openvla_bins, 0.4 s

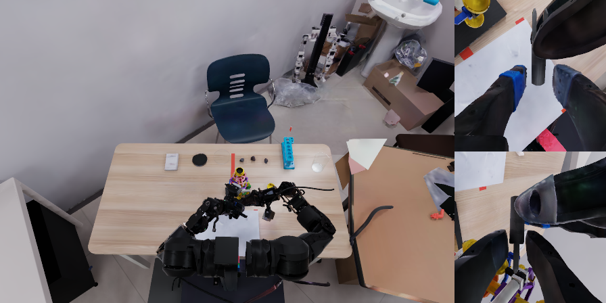R 69 220 1125, -87 34 37, -47 -32 -82, 10. L 56 238 1118, 56 18 81, 75 30 -59, 22. Camera 1249, -2 -53 -85

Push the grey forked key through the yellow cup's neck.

127 129 128 128 127 128 0 117 125 110 128 128 128 62
